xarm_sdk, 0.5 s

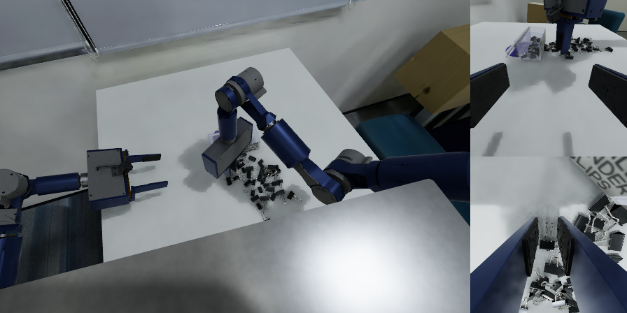R 445 -79 28, 0 0 -100, 61 -79 0, 19. L 464 124 86, 11 -93 -35, -99 -12 0, 86. Base. Head -14 58. Camera 117 -14 655, 51 -13 -85, -25 -97 0
right.set_servo_cartesian([444.5, -79.1, 27.5, 179.9, 0.0, 37.5])
right.set_gripper_position(190)
left.set_servo_cartesian([463.8, 123.9, 85.5, -179.5, -69.4, -83.5])
left.set_gripper_position(850)
base.move(0.0, 0.0, 0.0)
head.move(-14.1, 58.0)

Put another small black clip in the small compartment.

right.set_servo_cartesian([449.8, -76.0, 22.7, 180.0, 0.0, 43.9])
right.set_gripper_position(188)
left.set_servo_cartesian([464.0, 124.2, 85.3, -179.6, -69.3, -83.4])
head.move(-14.0, 57.9)
